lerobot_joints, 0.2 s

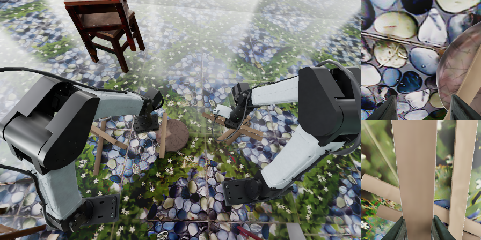R joints -3 114 51 -26 0 -62, 294 -305 87, 1 0 -100, 86 -51 1, 24. L joints -34 125 70 -36 0 -39, 298 90 89, 0 1 -100, 8 -100 -1, 49. Camera 55 0 724, 40 -9 -91, -11 -99 5
{"right_j1.pos": -2.9, "right_j2.pos": 114.3, "right_j3.pos": 50.8, "right_j4.pos": -25.9, "right_j5.pos": 0.2, "right_j6.pos": -62.2, "right_grip.pos": 25, "left_j1.pos": -34.0, "left_j2.pos": 124.7, "left_j3.pos": 70.0, "left_j4.pos": -35.7, "left_j5.pos": -0.2, "left_j6.pos": -38.8, "left_grip.pos": 50}

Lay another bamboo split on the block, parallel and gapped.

{"right_j1.pos": 11.2, "right_j2.pos": 112.9, "right_j3.pos": 53.0, "right_j4.pos": -30.7, "right_j5.pos": -0.4, "right_j6.pos": -24.5, "right_grip.pos": 0, "left_j1.pos": -21.0, "left_j2.pos": 118.5, "left_j3.pos": 61.2, "left_j4.pos": -33.2, "left_j5.pos": 0.2, "left_j6.pos": -41.9, "left_grip.pos": 51}
